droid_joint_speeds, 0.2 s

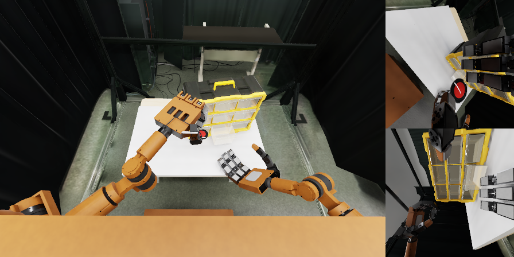R joints 103 -54 -124 -89 48 47 162, 477 -268 148, 69 35 64, 9 -91 41, 104, tips -131 -34 145, -211 -153 120, -188 -184 117, -161 -210 104. L joints -99 -88 -40 94 -116 18 -69, 485 -25 280, -11 -7 -99, 97 21 -13, 50, tips -133 56 132, -153 124 127, -118 141 128, -92 165 116. Torso joints 622. Camera 86 -1 857, 59 -2 -81, 0 -100 2

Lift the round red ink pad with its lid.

[0.00, 0.00, 0.00, 0.00, 0.00, 0.00, 0.00, 0.10, 0.000, 0.000, 0.000, 0.000, 0.000, 0.000, 0.000, 0.000, 0.000, 0.000, 0.000, 0.000, -0.88, 0.07, 0.64, 0.31, -1.59, 0.93, 0.70, 0.60, 0.000, 0.000, 0.000, 0.000, 0.000, 0.000, 0.000, 0.000, 0.000, 0.000, 0.000, 0.000, 0.000]
